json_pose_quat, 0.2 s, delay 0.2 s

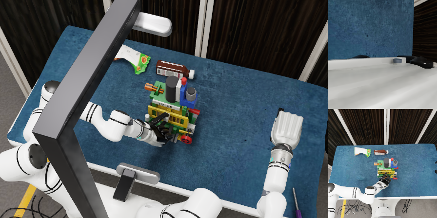R 425 -387 281, 45 31 -84, 88 1 48, 48, tips -14 70 142, -26 133 141, -27 81 80, -45 84 77, -63 89 72. L 414 -21 148, 96 -29 0, 1 1 -100, 21, tips 11 81 138, 24 120 137, 30 85 81, 49 88 78, 67 93 74. Camera -295 -242 1502, 47 16 -87, 31 -95 0
{"right": {"position": [0.425, -0.387, 0.281], "rotation": [0.066, 0.647, 0.707, 0.276], "gripper": 0.048, "thumb": [-0.014, 0.070, 0.142], "index": [-0.026, 0.133, 0.141], "middle": [-0.027, 0.081, 0.080], "ring": [-0.045, 0.084, 0.077], "little": [-0.063, 0.089, 0.072]}, "left": {"position": [0.414, -0.021, 0.148], "rotation": [0.426, -0.417, 0.569, -0.566], "gripper": 0.021, "thumb": [0.011, 0.081, 0.138], "index": [0.024, 0.120, 0.137], "middle": [0.030, 0.085, 0.081], "ring": [0.049, 0.088, 0.078], "little": [0.067, 0.093, 0.074]}}

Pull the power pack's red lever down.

{"right": {"position": [0.425, -0.386, 0.281], "rotation": [0.066, 0.648, 0.707, 0.276], "gripper": 0.053, "index": [-0.026, 0.132, 0.141]}, "left": {"rotation": [0.426, -0.417, 0.569, -0.567], "gripper": 0.033, "index": [0.025, 0.123, 0.138]}}
